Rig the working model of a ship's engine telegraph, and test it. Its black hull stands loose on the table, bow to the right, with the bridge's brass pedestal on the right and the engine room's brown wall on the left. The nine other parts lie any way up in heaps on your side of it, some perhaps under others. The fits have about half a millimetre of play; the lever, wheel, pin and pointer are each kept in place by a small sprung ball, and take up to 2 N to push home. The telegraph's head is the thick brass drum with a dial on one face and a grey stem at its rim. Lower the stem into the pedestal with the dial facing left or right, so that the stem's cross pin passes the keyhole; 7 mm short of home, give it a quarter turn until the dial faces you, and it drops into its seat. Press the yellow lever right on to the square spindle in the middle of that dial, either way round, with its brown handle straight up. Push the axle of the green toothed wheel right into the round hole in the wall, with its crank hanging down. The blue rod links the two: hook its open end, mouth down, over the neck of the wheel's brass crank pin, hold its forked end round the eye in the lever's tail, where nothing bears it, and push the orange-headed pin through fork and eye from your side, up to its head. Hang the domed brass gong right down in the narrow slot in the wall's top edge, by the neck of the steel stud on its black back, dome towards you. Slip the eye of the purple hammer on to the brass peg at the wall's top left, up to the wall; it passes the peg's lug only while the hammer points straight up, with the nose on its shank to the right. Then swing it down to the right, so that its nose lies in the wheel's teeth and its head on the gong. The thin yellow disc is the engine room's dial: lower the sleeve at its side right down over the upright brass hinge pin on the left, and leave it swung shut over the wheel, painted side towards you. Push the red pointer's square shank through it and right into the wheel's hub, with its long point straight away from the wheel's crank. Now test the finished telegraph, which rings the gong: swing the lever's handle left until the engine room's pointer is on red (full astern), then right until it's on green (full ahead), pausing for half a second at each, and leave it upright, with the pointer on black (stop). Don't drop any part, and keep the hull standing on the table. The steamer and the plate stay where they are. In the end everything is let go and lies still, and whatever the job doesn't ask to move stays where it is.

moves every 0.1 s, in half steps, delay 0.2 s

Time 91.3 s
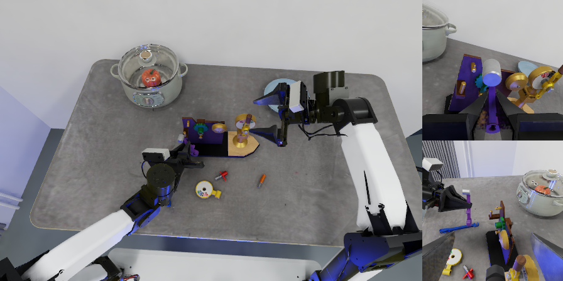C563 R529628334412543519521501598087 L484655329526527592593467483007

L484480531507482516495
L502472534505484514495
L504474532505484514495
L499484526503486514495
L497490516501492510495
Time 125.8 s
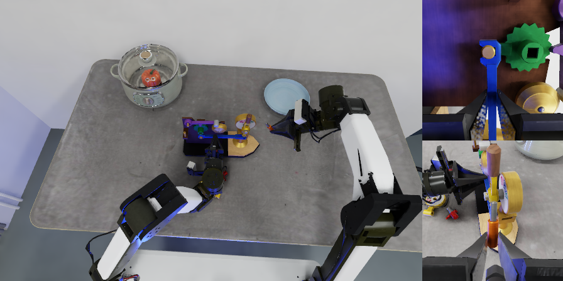C563 R550659341425564516521501598011 L507680346504501600498400501010

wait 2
L498502500500500498492
L498502498
L498500500500500496492
hold
L498498500500500496492
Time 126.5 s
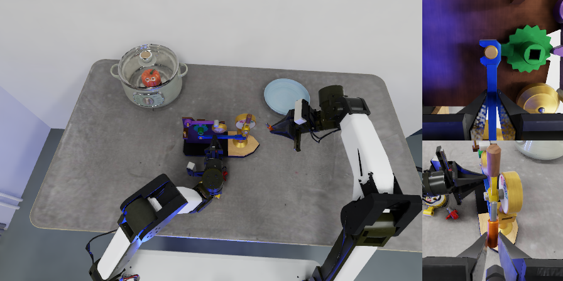C563 R550659341425564516521501598011 L507680346504501600497400501010

L498498500500498494492
L500498500
L500496500500500494492
L500496500500500492492
L500496500500500492492
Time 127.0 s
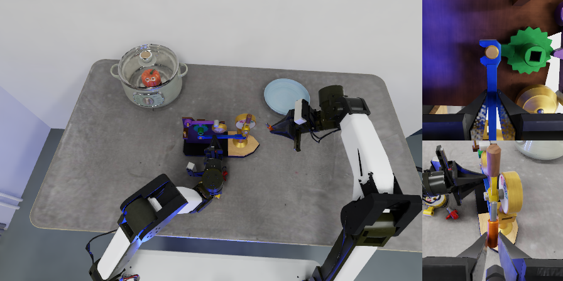C563 R550659341425564516521501598011 L507680346504501600494400501010

L500496500500500492492
L502496500500500492492
L502496500500500492492
L502498500500500494492
hold
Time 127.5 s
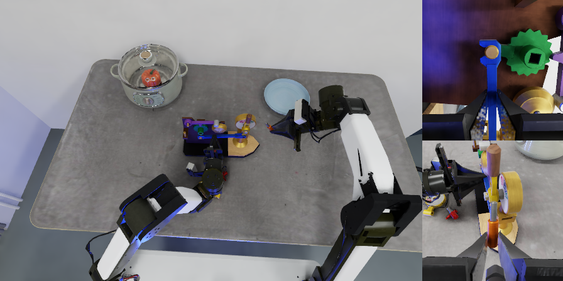C563 R550659341425564516521501598011 L507679346503500600488401501010

hold
hold
hold
L502498500
L502498500500500498492
